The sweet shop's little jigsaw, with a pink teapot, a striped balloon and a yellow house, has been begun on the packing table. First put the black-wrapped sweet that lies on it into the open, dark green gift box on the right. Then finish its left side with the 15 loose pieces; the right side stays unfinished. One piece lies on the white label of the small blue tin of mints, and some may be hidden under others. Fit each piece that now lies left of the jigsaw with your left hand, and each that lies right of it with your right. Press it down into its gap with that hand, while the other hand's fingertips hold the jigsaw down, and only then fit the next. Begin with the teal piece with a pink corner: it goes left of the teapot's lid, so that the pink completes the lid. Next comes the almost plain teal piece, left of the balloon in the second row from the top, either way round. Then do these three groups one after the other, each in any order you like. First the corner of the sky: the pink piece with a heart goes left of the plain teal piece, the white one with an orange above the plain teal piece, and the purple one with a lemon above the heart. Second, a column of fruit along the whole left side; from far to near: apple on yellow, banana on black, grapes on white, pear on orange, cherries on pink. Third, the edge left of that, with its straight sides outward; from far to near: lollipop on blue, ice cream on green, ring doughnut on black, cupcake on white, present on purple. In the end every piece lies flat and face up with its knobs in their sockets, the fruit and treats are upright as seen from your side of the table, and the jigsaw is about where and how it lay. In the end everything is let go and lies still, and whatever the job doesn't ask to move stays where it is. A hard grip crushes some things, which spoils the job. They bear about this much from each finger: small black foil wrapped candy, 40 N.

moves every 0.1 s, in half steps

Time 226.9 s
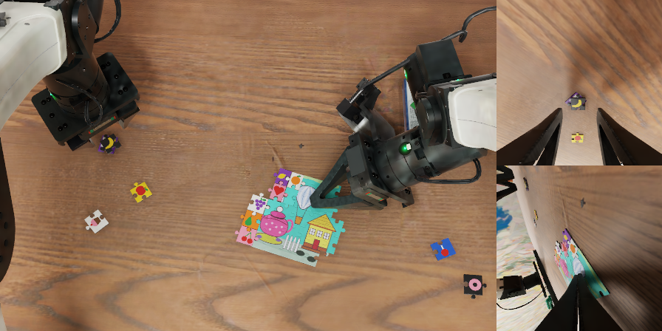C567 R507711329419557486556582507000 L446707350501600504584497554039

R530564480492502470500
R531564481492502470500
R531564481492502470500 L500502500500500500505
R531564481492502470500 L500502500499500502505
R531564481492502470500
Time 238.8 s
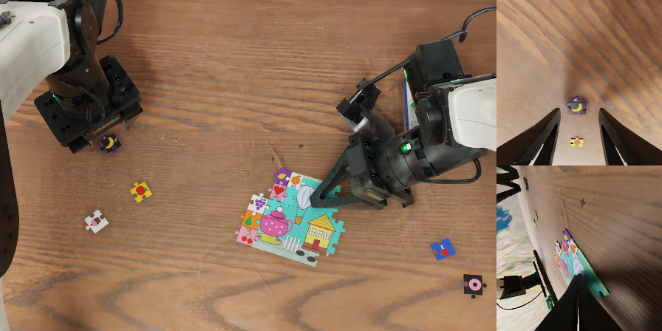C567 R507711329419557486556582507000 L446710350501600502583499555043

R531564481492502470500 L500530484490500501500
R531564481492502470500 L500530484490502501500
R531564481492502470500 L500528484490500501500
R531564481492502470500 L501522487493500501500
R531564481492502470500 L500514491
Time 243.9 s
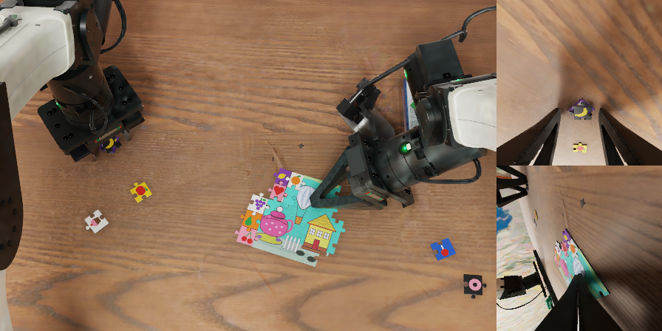C567 R507711329419557486556582507000 L446713348500600498583501555043

R531564481492502470500 L499498502503500499473
R531564481492502470500 L499498502503500499473
R531564481492502470500 L500498500500500500487
R531564481492502470500 L498500499500500500490
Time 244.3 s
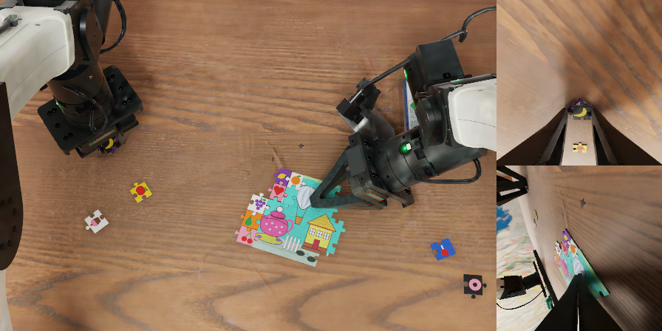C567 R507711329419557486556582507000 L446713348500600498583501555027

R531564481492502470500 L500498500502500501490
R531564481492502470500 L498500499500500500490
R530564480492502470500 L498500499
R530564480492502470500 L501500498
R531564481492502470500
R531564481492502470500
R531564481492502470500
R531564481492502470500
R531564481492502470500
R531564481492502470500
R531564481492502470500 L500500500500500500514
R531562481492502470500 L500500500500500500512
R531564481492502470500 L500500500500500500508
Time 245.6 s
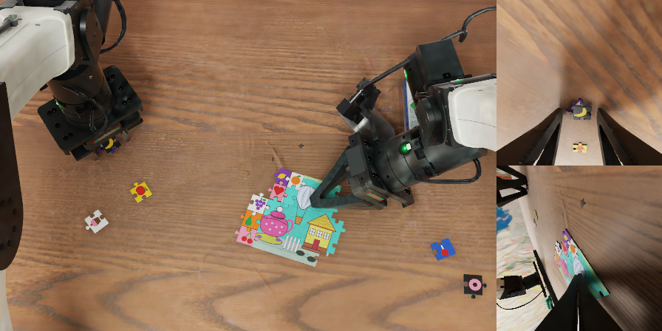C567 R507711329419557486556582507000 L446713348500600498583501555039

R531564481492502470500
R531564481492502470500 L500488504503500499500
R531564481492502470500 L500478509507500499500
R531564481492502470500 L500466512510500499500
R531564481492502470500 L501454514514500499500
R530564480492502470500 L499460513513500498500
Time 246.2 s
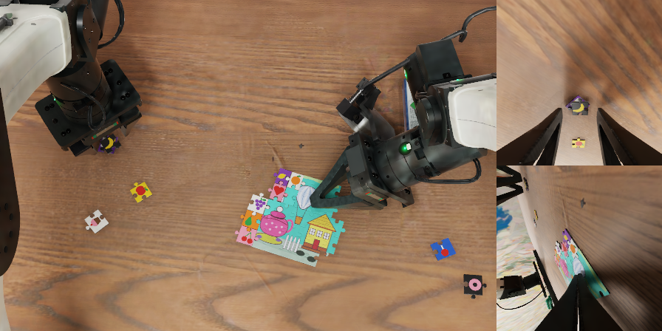C567 R507711329419557486556582507000 L446710349501600501583499555039

R530564480492502470500 L500474509507500499500
R532564479492502470500 L500488504
R532564479492502470500 L499492502
R531564481492502470500 L499492502
R531564481492502470500 L499492502
R531564481492502470500 L501492503
R531564481492502470500 L501492503
R531564481492502470500 L501492503
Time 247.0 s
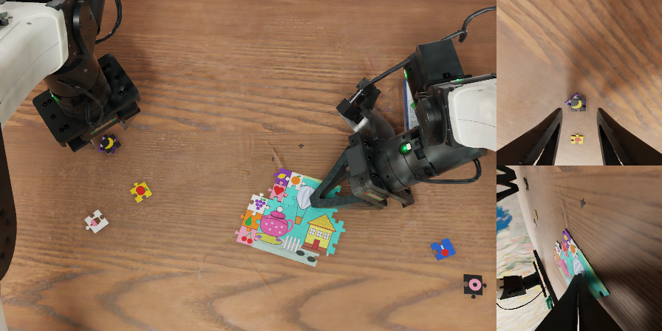C567 R507711329419557486556582507000 L446708349501600503583498555039

R532564479492502470500 L501492503
R531564481492502470500 L499496502
R530564480492502470500
R530564480492502470500
R531564481492502470500
R531564481492502470500 L498508499497500501500
R531564481492502470500 L499514497495498502500
R531564481492502470500 L498520496493498501500
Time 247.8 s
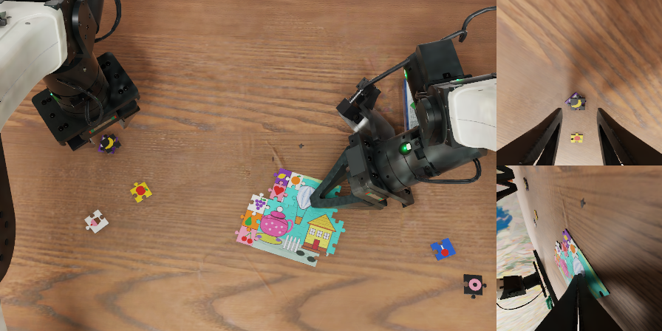C567 R507711329419557486556582507000 L446707350501600503583498555039

R531564481492502470500 L498520499493498501500
R531564481492502470500 L498526499493498501500
R531564481492502470500 L498532496490498501500
R531564481492502470500 L498534495490498501500
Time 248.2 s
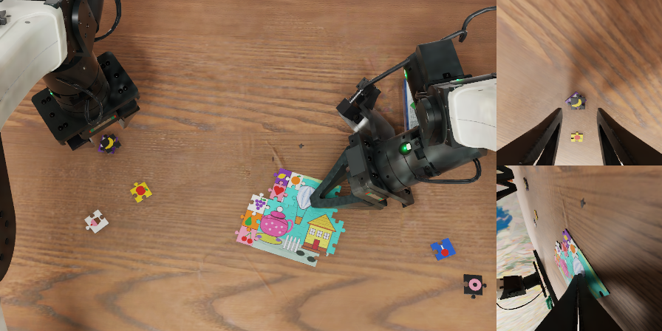C567 R507711329419557486556582507000 L446707349501600503583498555039

R531564481492502470500 L498536495490498501500
R531564481492502470500 L498536495490498501500
R531564481492502470500 L498534495490498501500
R531564481492502470500 L498534495491498500500
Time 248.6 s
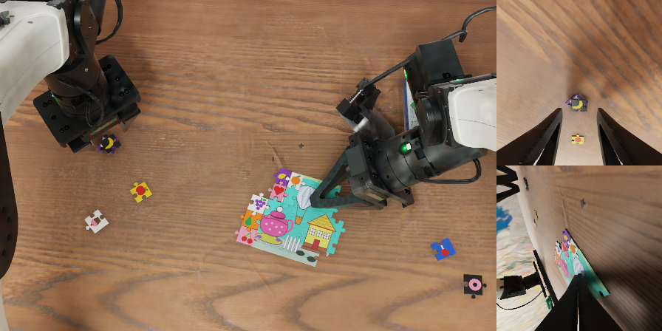C567 R507711329419557486556582507000 L446709349501600501583499555039

R531564481492502470500 L498530496493498501500
R531564481492502470500 L498528496493498501500
R531564481492502470500 L498528495492498502500
R531564481492502470500 L498528495493498501500
R531564481492502470500 L498524496493498501500
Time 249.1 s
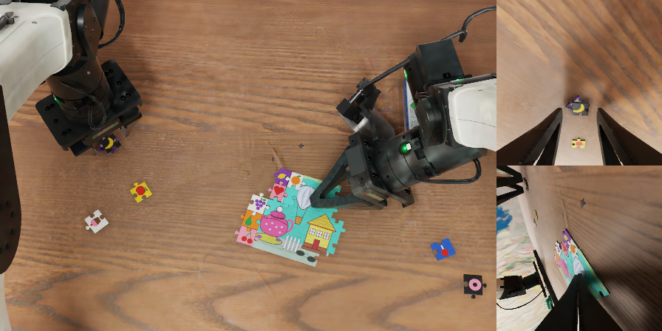C567 R507711329419557486556582507000 L446711348500600499583501556039

R532564479492502470500 L499512497
R531564481492502470500 L501504503
R530564480492502470500
R531564478492502470500
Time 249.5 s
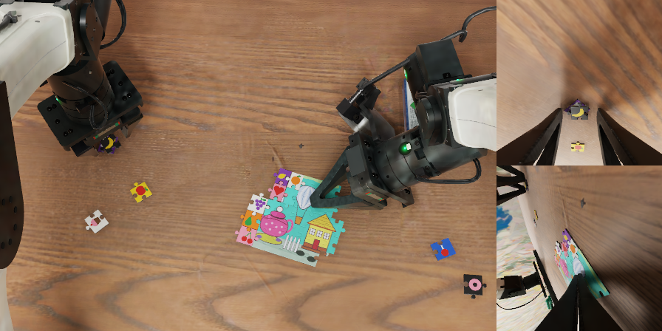C567 R507711329419557486556582507000 L446712349500600498583501556039

R531564481492502470500
R532564479492502470500
R531564481492502470500
R531564481492502470500
R531564481492502470500
R531564481492502470500
R532564479492502470500
R531564481492502470500
R530564480492502470500
R531564478492502470500
R532564479492502470500
R532564479492502470500
R532564479492502470500
R530564480492502470500
R530564480492502470500
R532564479492502470500 L500498500502500501500
R532564479492502470500
R532564479492502470500
R532564479492502470500
R530564480492502470500
R530564480492502470500
R532564479492502470500
R532564479492502470500
R531564481492502470500
R532564479492502470500
R531564481492502470500
R530564480492502470500
R530564480492502470500
R532564479492502470500
R531564481492502470500
R531564481492502470500 L499496502
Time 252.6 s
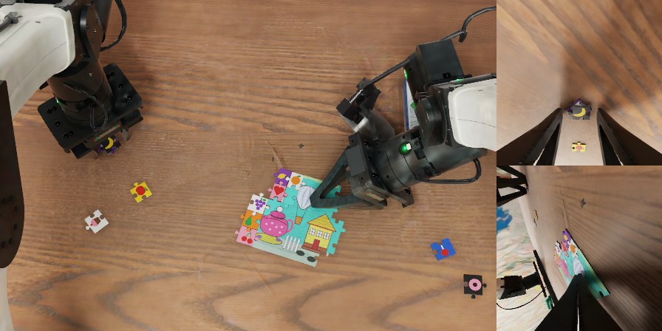C567 R507711329419557486556582507000 L446713348500600497583502556039

R531564481492502470500 L499496502
R531564481492502470500 L499496502
R532564479492502470500 L499496502
R532564479492502470500 L499496502
R530564480492502470500 L499496502
R530564480492502470500 L499496502
R532564479492502470500
R532564479492502470500
R531564481492502470500
R530564480492502470500
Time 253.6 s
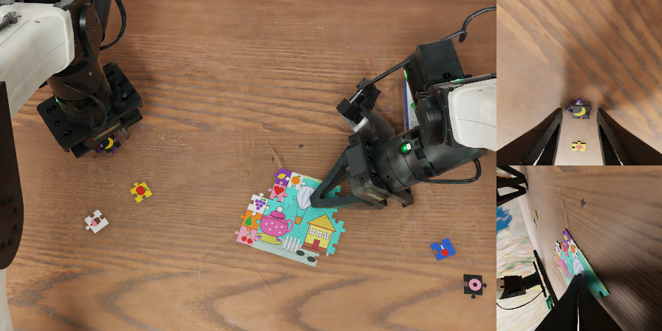C567 R507711329419557486556582507000 L446712348500600497583501556039

R531564481492502470500 L500500500501500498478
R532564479492502470500 L500500500501500498478
R531564481492502470500 L502500501501502498489
R531564481492502470500
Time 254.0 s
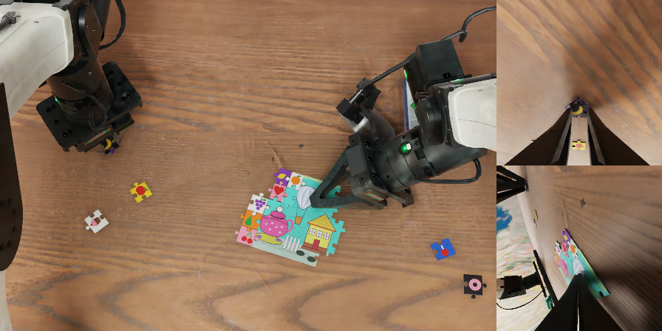C567 R507711329419557486556582507000 L446712348500600498583501556018

R531564481492502470500 L503504499
R532564479492502470500 L503504499
R531564481492502470500
R530564480492502470500
R531564478492502470500
R531564481492502470500
R532564479492502470500
R531564481492502470500
R531564481492502470500
R532564479492502470500
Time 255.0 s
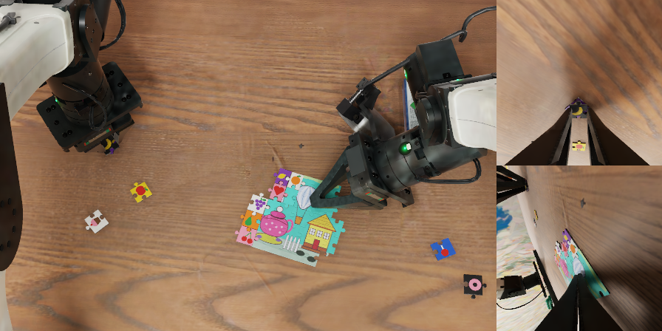C567 R507711329419557486556582507000 L446712348500600498583501556017

R530564480492502470500 L500500500500500500520
R530564480492502470500 L500502500500500500520
R532564479492502470500 L500500500500500500509
R532564479492502470500 L499500497
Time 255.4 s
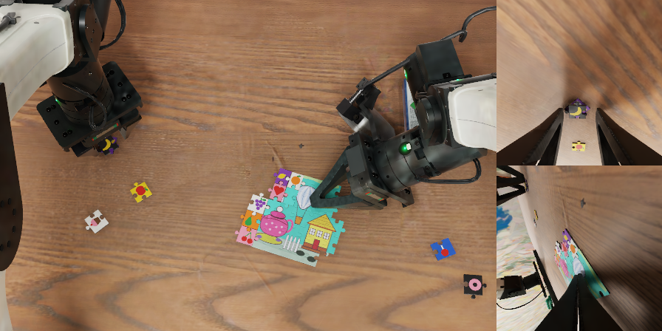C567 R507711329419557486556582507000 L446712348500600498583501556037

R531564481492502470500
R531564481492502470500
R531564481492502470500 L499500502
R530564480492502470500 L497502501
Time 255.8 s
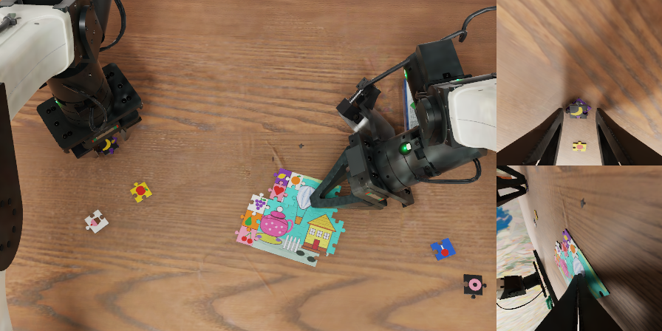C567 R507711329419557486556582507000 L446712348500600498583501556037

R531564481492502470500 L496502500
R532564479492502470500 L497504498
R532564479492502470500 L497502498
R531564481492502470500
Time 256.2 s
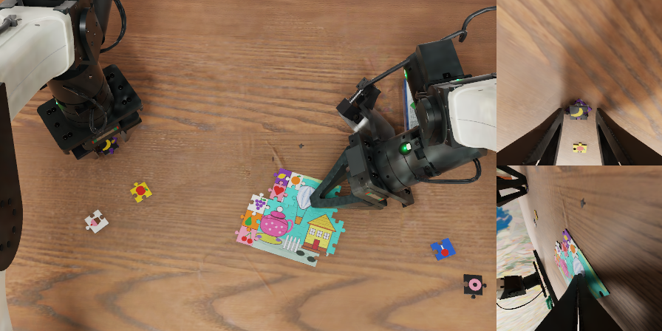C567 R507711329419557486556582507000 L446713348500600498583501555037

R531564478492502470500
R530564480492502470500
R532564479492502470500
R531564481492502470500
R531564481492502470500
R532564479492502470500
R532564479492502470500
R531564478492502470500 L499498502
R531564478492502470500
R531564478492502470500
R532564479492502470500
R532564479492502470500
R532564479492502470500
R531564478492502470500
R530564480492502470500
R532564479492502470500
R532564479492502470500
R531564481492502470500 L501496503
R531564478492502470500 L501496503
R532564479492502470500 L501496503
R532564479492502470500 L501496503
R532564479492502470500 L501496503
R531564478492502470500 L500498504
R530564480492502470500 L500498504
R532564479492502470500 L500496504
R532564479492502470500 L500496504
R532564479492502470500 L500498504
R530564480492502470500
R531564478492502470500
R532564479492502470500
R532564479492502470500
R532564479492502470500 L500502500
R530564480492502470500
R531564478492502470500
R532564479492502470500
R532564479492502470500
R532564479492502470500
R531564478492502470500
R531564478492502470500
R532564479492502470500
R532564479492502470500
R531564481492502470500 L499504497
R531564478492502470500 L499504497
R531564478492502470500 L500504496
R532564479492502470500 L500504496
R532564479492502470500 L500504496
R532564479492502470500 L500502496
R531564478492502470500 L500502496
R531564478492502470500 L500502496
R532564479492502470500 L499502497
R532564479492502470500 L499502497
R532564479492502470500 L499502497
R531564478492502470500 L500502496
R531564478492502470500 L499502497
R531564478492502470500 L499502497
R532564479492502470500
R532564479492502470500
R532564479492502470500
R531564478492502470500
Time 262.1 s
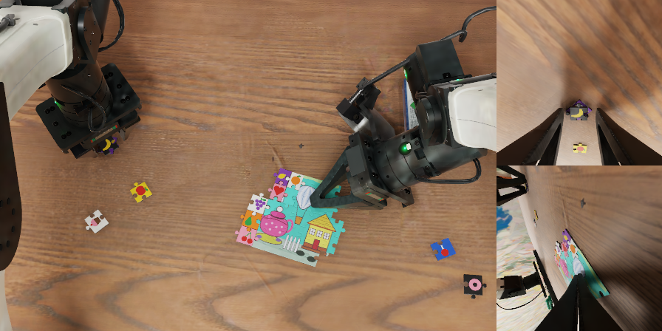C567 R507711329419557486556582507000 L446712348500600499583501555037

R531564478492502470500 L501502498497500501480
R532564479492502470500 L501502498498500499480
R532564479492502470500 L502502501500498500490
R532564479492502470500 L502500501500500500495
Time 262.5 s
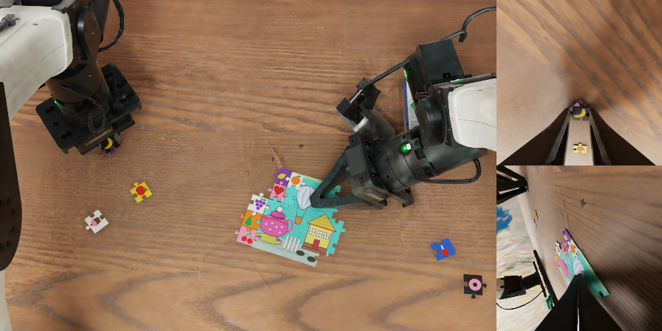C567 R507711329419557486556582507000 L446712348500600499583501555022

R531564478492502470500 L500502500500500500495
R531564478492502470500 L500502500500500500495
R531564478492502470500 L500500500500500500505
R532564479492502470500
R532564479492502470500
R532564479492502470500
R532564479492502470500
R531564478492502470500
R531564478492502470500
R531564478492502470500
R532564479492502470500 L501494503
R532564479492502470500 L500488504504500500500
R532564479492502470500 L501478510507500499500
R531564478492502470500 L500468512510500499500
R531564478492502470500 L517456507510508499500
R532564479492502470500 L535446504510514499500
R532564479492502470500 L579456487507538499500
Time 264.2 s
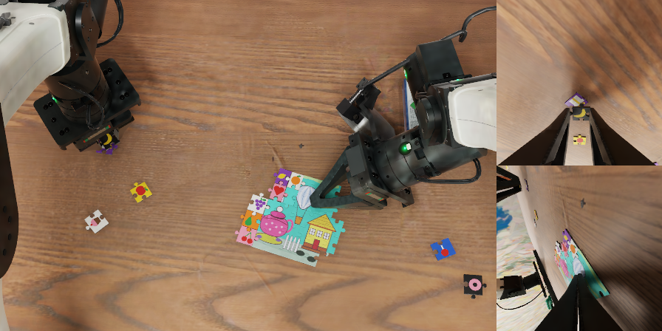C567 R507711329419557486556582507000 L447709348500600500585500553022

R532564479492502470500 L617470476504560500500
R531562478492502470500 L641480465503576502500
R531564478492502470500 L642486456502580501500
R531564478492502470500 L636486455502580501500
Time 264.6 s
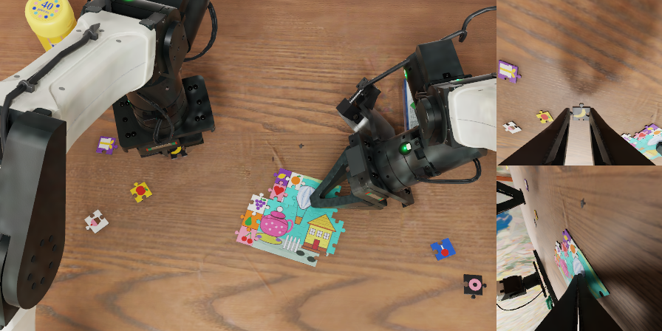C567 R507711329419557486556582507000 L470707342500600500599500517022

R532564479492502470500 L633486456502578501500
R532564479492502470500 L622488463503572499500
R532564479492502470500 L612490476504566498500
R531564478492502470500 L576508488503546499500
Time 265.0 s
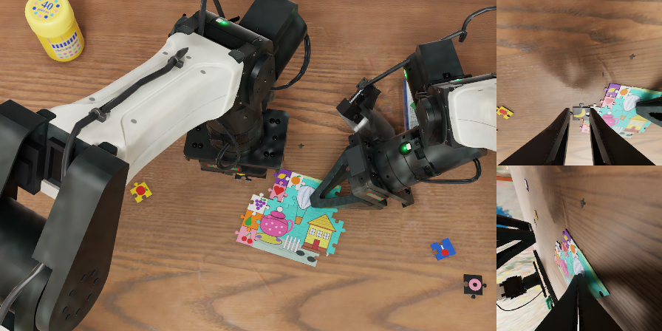C567 R507711329419557486556582507000 L488706335500600500598500480022

R531564478492502470500 L546528492502528501500
R531564478492502470500 L523530497499514502500
R532564479492502470500 L512526500499508502500
R532564479492502470500 L505526498496504502500
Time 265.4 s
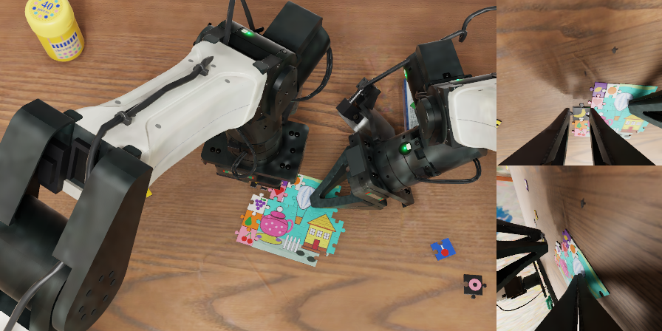C567 R507711329419557486556582507000 L492708333500600499596500473022

R532564479492502470500 L505526498
R531564478492502470500 L505524498
R531564478492502470500 L505520498497504501500
R532564479492502470500 L504518498
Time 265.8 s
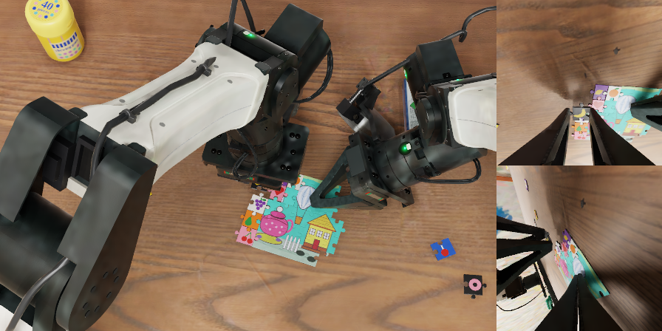C567 R507711329419557486556582507000 L492709334500600499596500472022

R532564479492502470500 L505518496
R532564479492502470500 L506516497
R531564478492502470500 L506516497
R531564478492502470500 L505512498
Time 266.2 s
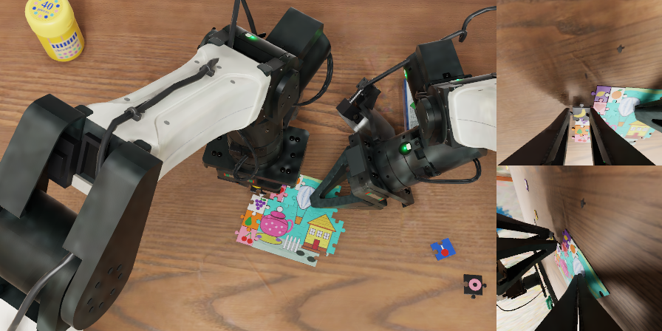C567 R507711329419557486556582507000 L491711333499600498596500472022

R531564478492502470500 L504506500
R532564479492502470500 L506500501
R532564479492502470500 L504500500
R532564479492502470500
R532564479492502470500
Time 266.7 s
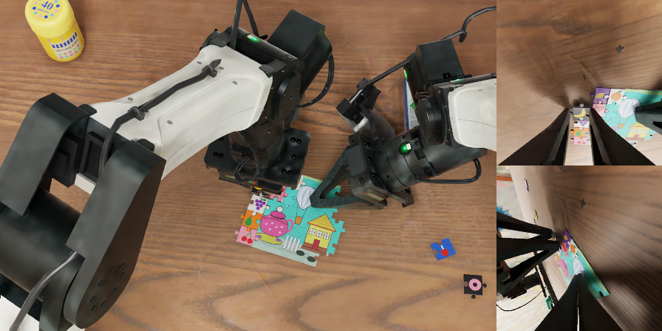C567 R507711329419557486556582507000 L492712333499600497596500471022

R531564478492502470500
R531564478492502470500
R531564478491502472500 L502502501500496500500
R532564479492502470500 L503502502499492497500
R531564478492502470500 L503502502499492497500
R531564478492502470500 L502500501501494498500
R531564478492502470500
